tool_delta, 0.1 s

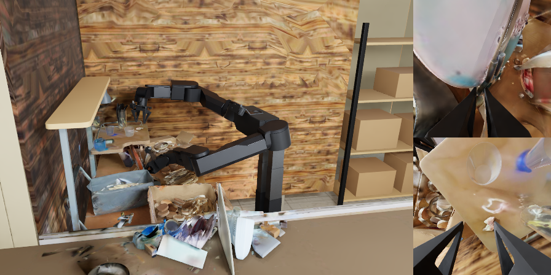R -390 643 2047, -11 96 -25, -91 1 42, 55. L -323 835 1767, -76 58 28, 35 1 94, 14. Base. Camera 864, 0 34 94, 100 0 0

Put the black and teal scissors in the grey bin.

R500500500500500500501 L498507492499499500486 B500500500
